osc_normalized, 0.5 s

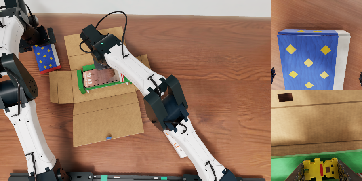R 464 130 61, 40 9 -91, 24 -97 1, 39. L 543 424 66, 31 9 -95, 34 -94 2, 102. Camera 43 1 750, 39 1 -92, 2 -100 -1

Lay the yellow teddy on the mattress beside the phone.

[0.013, -0.001, -0.026, -0.001, -0.008, -0.009, 0.52, 0.011, -0.023, -0.066, -0.013, 0.010, -0.026, -0.99]
